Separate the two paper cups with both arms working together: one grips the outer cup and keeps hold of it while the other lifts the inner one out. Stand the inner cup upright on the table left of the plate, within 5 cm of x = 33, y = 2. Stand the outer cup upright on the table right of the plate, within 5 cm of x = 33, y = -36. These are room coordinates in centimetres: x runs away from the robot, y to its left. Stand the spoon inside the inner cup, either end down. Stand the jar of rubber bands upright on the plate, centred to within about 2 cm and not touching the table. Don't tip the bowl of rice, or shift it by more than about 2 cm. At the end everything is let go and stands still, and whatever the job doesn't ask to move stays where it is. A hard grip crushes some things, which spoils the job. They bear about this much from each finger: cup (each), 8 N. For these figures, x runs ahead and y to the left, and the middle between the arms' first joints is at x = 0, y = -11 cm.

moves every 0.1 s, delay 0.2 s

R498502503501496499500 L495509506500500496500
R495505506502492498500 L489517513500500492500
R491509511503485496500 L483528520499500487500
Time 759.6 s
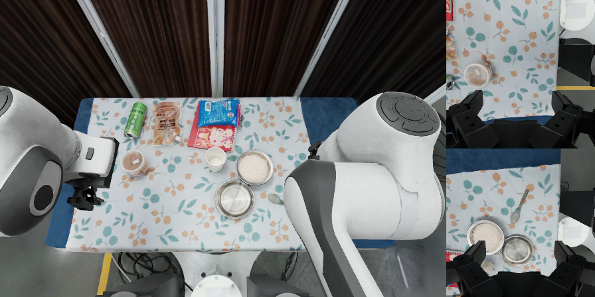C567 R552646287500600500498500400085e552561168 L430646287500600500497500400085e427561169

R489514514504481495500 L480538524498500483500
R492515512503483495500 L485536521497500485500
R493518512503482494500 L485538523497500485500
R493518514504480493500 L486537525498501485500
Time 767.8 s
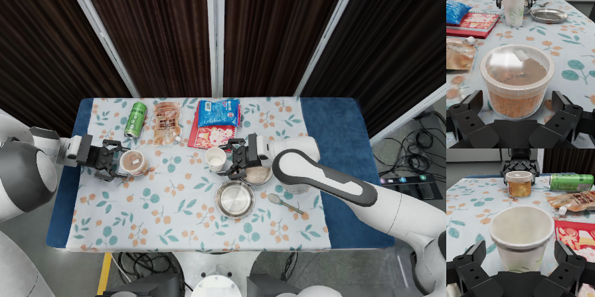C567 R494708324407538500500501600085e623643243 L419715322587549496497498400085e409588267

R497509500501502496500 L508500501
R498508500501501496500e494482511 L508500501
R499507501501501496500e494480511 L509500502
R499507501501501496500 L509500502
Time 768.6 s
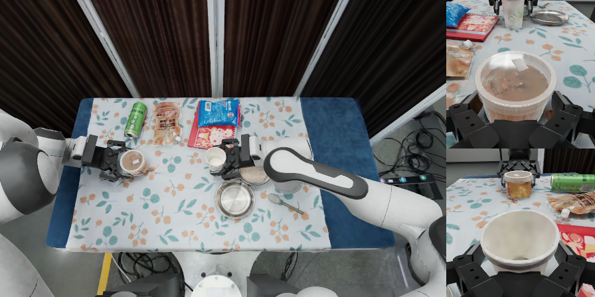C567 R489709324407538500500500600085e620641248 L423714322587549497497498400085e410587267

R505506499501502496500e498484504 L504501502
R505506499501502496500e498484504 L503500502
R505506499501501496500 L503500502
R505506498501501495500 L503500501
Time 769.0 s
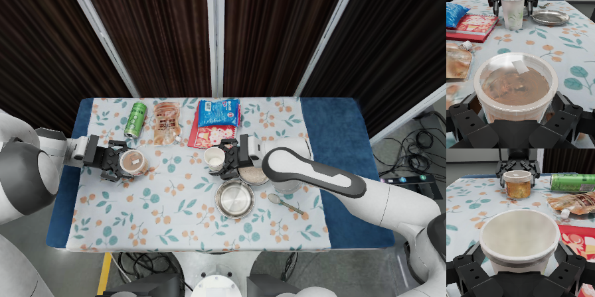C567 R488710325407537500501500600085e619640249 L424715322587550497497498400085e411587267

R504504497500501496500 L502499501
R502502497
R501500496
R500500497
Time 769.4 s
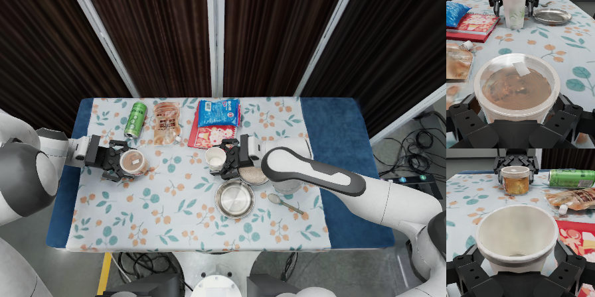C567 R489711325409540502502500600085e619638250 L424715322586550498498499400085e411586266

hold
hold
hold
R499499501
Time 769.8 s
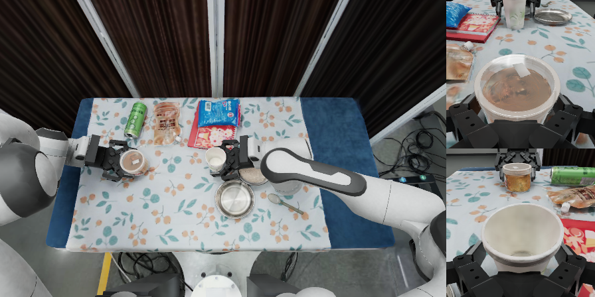C567 R490711324409542501501500600085e619636250 L424714322586551498498499400085e411585266

R499498501
R499498501
R499498501
R499498501
R499498501
R499498501500500501474 L500500500500500499481
R499498501500500501474 L500500500500500499481
R499498501500500501475 L500500500500500500481
R499498501500500501490 L500500500500500500488
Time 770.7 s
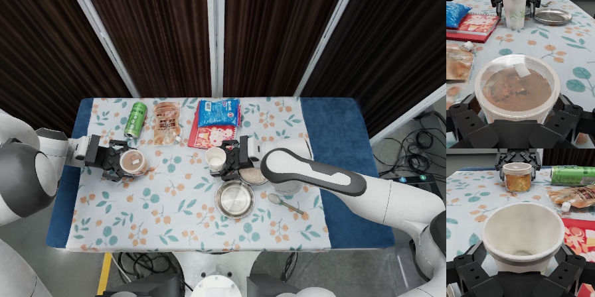C567 R490712324409542501501500600077e619636250 L424714322586551498498499400082e411585266

R499498501 L501500500500500500488
R498498501 L501500500500500500488
R497488501e499491502 L500490500
R495480501e499485501 L500480500
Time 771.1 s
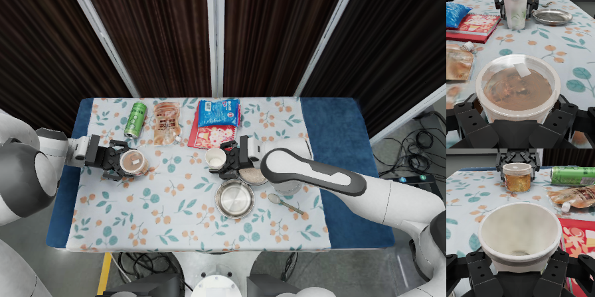C567 R489711324409542501501500600059e619636250 L424714322586550498498499400078e411585266

R498467500 L500465500
R502458498 L500451499
R507460495 L500446496
R511465492500499496500 L500448493
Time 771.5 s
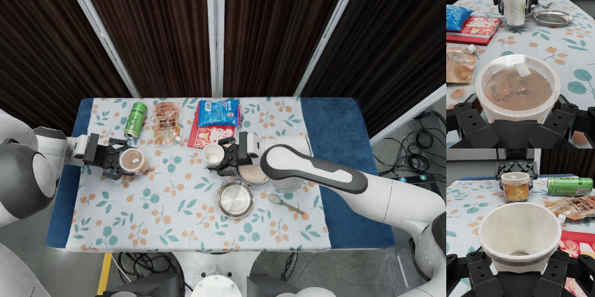C567 R487704326408538503503500600059e619635250 L424711324586550499499501400078e411584264

R511482489499498495500 L500463490
R509495488498497494500 L500477489497501500490
R506503488498497494500 L501489489496502500490
R504506490498497495500 L501494490496502500490
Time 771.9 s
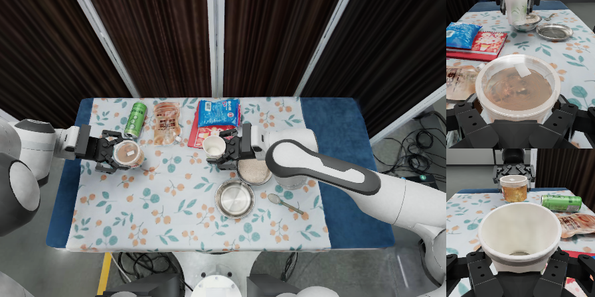C567 R488693327407536505504498600059e621631247 L424699325586550501500502400078e412577258

R503506491498497495500 L500495491496502500490
R503506491498497495500 L500495492496502500490
R504506493499498495500 L499494494497502501490
R504505495500498495500 L499495497
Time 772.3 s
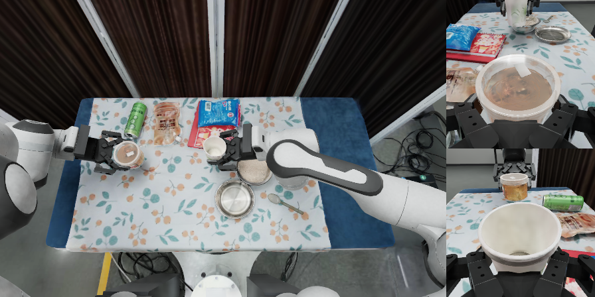C567 R488692326407537504503499600059e621629247 L425698323587550500500501400078e412576257

R503504497500499497500 L500495499
R501503499 L500497500
R499502500
R498501501
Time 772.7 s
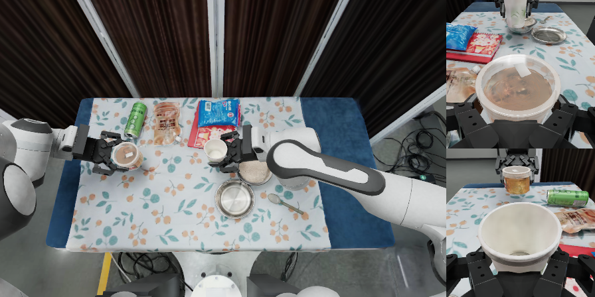C567 R490693324409541502502500600059e620625246 L424697322586550498499499400078e413575257

R497500502
R497500502
R498499503
R498499503
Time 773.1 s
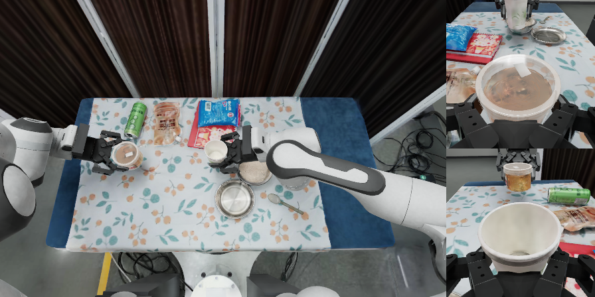C567 R490694324409542501501500600059e620624247 L424696322586551498498499400078e413575256

R499499503
R499499503
R499499503
R510498503500502501500 L511501497
R522498502500504501500 L523501493501501500490
R530497500500505501500 L536500489501502500490
R536497497500505501500 L545499487501503500490
R536496493501504501500 L549497487502502500490
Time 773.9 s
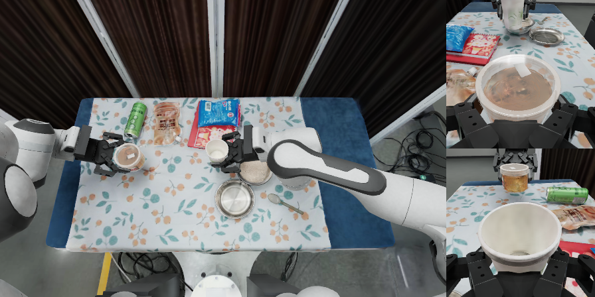C567 R492694325409542503503500600059e621624245 L427697320586550496497497400078e414574256

R525496489 L536496493
R523496488501501500500 L535496493503499500490
R522496488 L536496492503499500490
R525496489502501499500 L541497491
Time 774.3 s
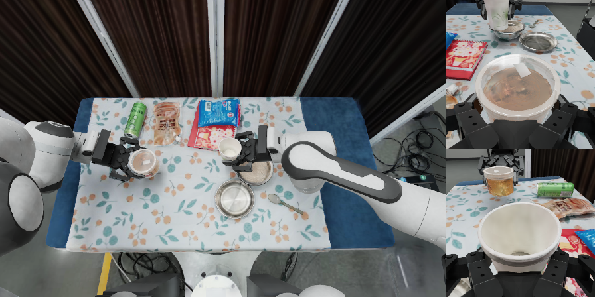C567 R502694326409541508509501600059e625624238 L440698316586550491491497400078e418572254

R521496489 L534497493503499500490
R524496488 L537497492503500500490
R526496487502500499500 L538497492
R529495488502501498500e510495469 L543497491503500500490
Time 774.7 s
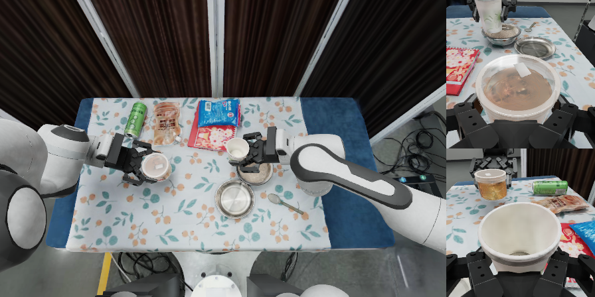C567 R508694326409541511512501599059e627624233 L450697312586550489489497401078e422570252

R524495488 L535497493
R524495487502500498500 L536497492502500500490
R525496487502500497500 L538497492
R528497488503500497500 L542497490502499500490
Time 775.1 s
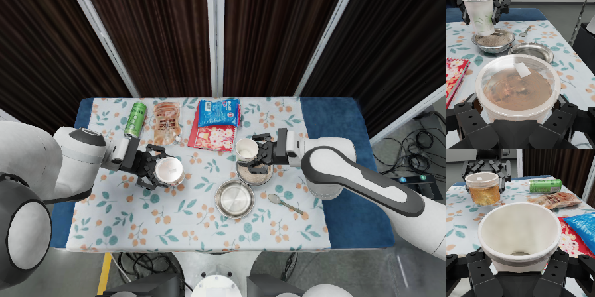C567 R515693326409540514516502599059e629624227 L462697308585550486486497401078e425568249

R523498488503499496500 L534498493
R524498487503500496500 L536497492502500500490
R525498487502500496500 L538497492
R528499487502500496500 L542497491502500500490
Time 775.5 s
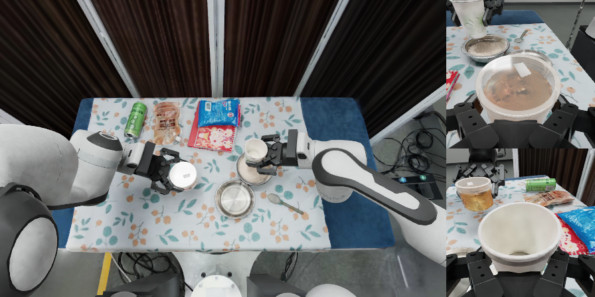C567 R522693325410539517519502598059e631624221 L473697305585550484484497401078e428567248

R523499487502499495500 L534497493
R523499487503499495500 L536497492
R523500487502499495500 L538497492501499500490
R524500486502499495500 L542497490501500500490
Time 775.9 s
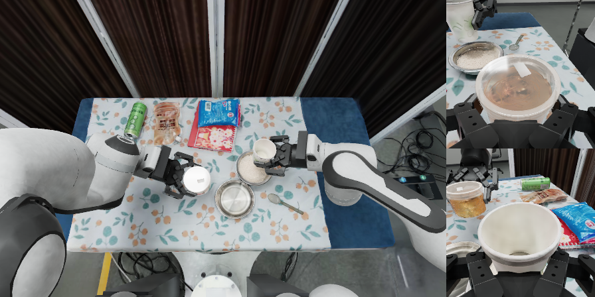C567 R529692325410539520522502598059e632624216 L484697301585550482480498402078e432566246

R520501486502499495500 L534497492
R514501487502498495500 L536497492
R507501487502497495500 L538497492501499501490
R503501488502497494500 L542496490
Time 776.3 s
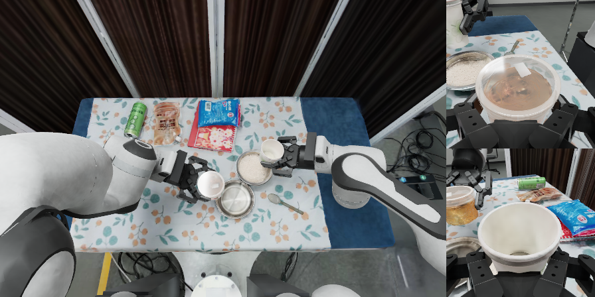C567 R535692325410538522525501597059e632624212 L495697297584550480477498403078e435566245

R501501488502496494500 L534496493500499501490
R502501488502497494500 L533505493500499501490
R503502490501497495500 L530513495
R504501492500498497500 L524515499501498500490
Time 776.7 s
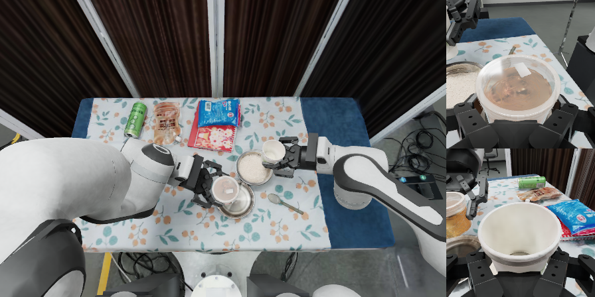C567 R535691324411539522524500597059e633623211 L506697293583550477475498403078e439566244

R503501495 L517523501
R502500498 L511528504
L507530508
R499500502 L507529510
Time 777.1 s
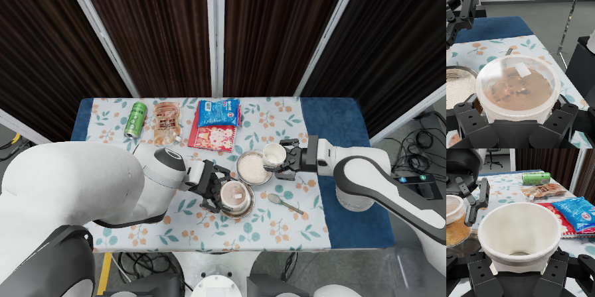C567 R536692321412542520521499598059e632621209 L512700290583551477475497403078e441567245

R498500502 L507523511502498498490
R499500502 L508519512502498498490
R499500502 L507517512502498498490
R499500502 L507516512503498498490
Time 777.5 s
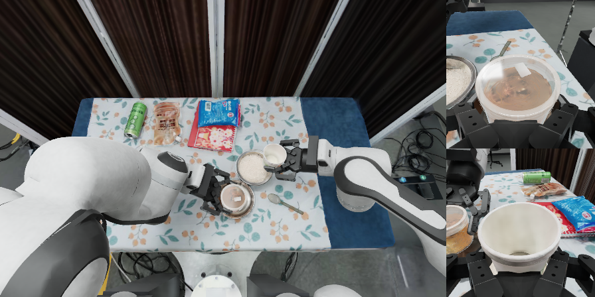C567 R536692321412543520521498598059e632621209 L512706289582551476475496403078e443570249

R499500502 L506515511503498498490
R499500502 L506515511503498498490
R499500502 L506516511503498499490
R499500502 L506514511503498499490
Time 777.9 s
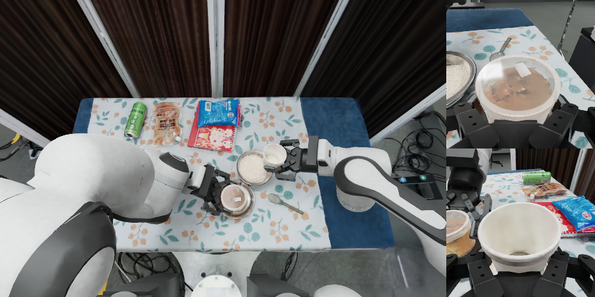C567 R536692321412543520521499598059e632621209 L512709289583551476474496403078e443572252

R499500502 L506512511503498498490
R499500502 L507509510502498498490
R499500502 L506508510502498498490
R499500502 L506507510502498498490
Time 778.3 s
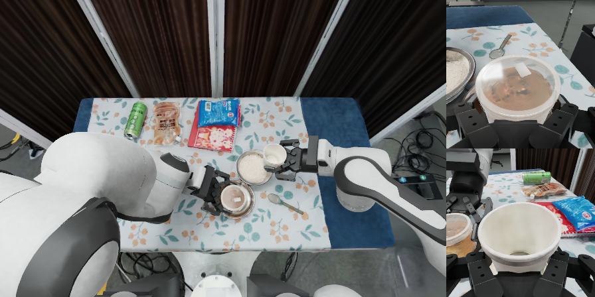C567 R536692321412543520521499598059e632621209 L512711290582552476474496403078e444573253

R499500502 L506506510502498498490
R499500502 L505506508502498498490
R500500502 L504505505
L502503503
